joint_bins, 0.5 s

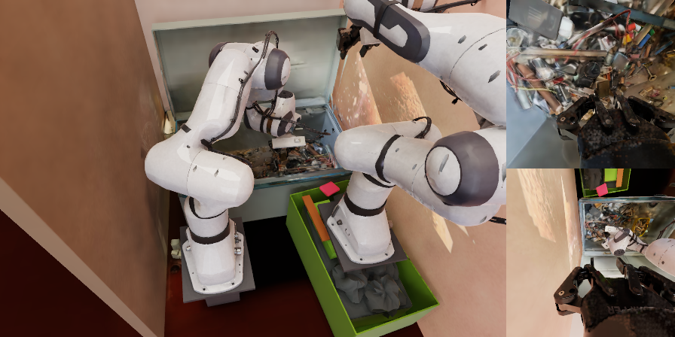R joints -3 -64 -1 -155 -1 110 -6, 308 -249 662, 34 -1 -94, 0 100 -1, 56. L joints -31 59 -4 -105 4 166 -34, 482 -127 79, 0 -5 -100, 10 99 -5, 31. Camera -468 189 1138, 64 -12 -76, -19 -98 -1

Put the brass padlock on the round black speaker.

128 128 128 128 128 128 128 163 128 127 128 127 128 128 128 58
